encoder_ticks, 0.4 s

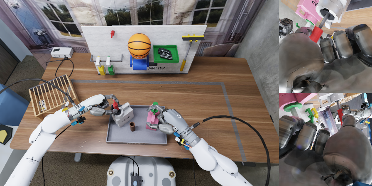R joints -72 -55 -22 -121 -11 14 -14, 425 -32 198, 21 84 -50, -95 6 -29, 47, tips -61 -131 236, -57 -187 238, -27 -138 139, -6 -140 136, 14 -147 129. L joints 57 44 9 -93 -9 -28 -37, 479 123 177, -14 -82 -56, 99 -15 -1, 18, tips -58 142 235, -58 171 237, -27 136 142, -7 138 139, 12 145 130. Camera 152 3 853, 52 1 -85, 2 -100 -1
1230,1421,1800,676,1920,2205,1892,47,-61,-131,236,-57,-187,238,-27,-138,139,-6,-140,136,14,-147,129,2697,2552,2147,990,1949,1735,1627,18,-58,142,235,-58,171,237,-27,136,142,-7,138,139,12,145,130

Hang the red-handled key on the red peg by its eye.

1230,1421,1800,676,1920,2205,1892,50,-61,-131,236,-57,-187,238,-27,-138,139,-6,-140,136,14,-147,129,2686,2550,2154,1000,1949,1728,1619,0,-58,142,235,-58,171,236,-27,136,142,-7,138,139,12,145,130
